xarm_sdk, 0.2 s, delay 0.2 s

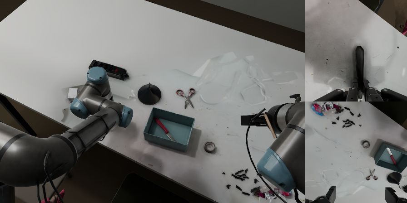R 372 -362 409, 48 2 -88, 0 100 2, 87. L 628 152 13, 0 0 -100, -14 99 0, 13. Camera 2 -31 1105, 54 -2 -84, -4 -100 0
right.set_servo_cartesian([371.9, -362.0, 409.2, 178.6, 28.5, 179.5])
right.set_gripper_position(846)
left.set_servo_cartesian([627.9, 151.7, 13.1, -179.9, -0.3, -172.1])
left.set_gripper_position(124)

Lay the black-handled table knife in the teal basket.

right.set_servo_cartesian([371.9, -362.1, 409.1, 178.7, 28.5, 179.5])
right.set_gripper_position(848)
left.set_servo_cartesian([627.0, 152.8, 53.2, -179.9, -0.3, -172.1])
left.set_gripper_position(2)
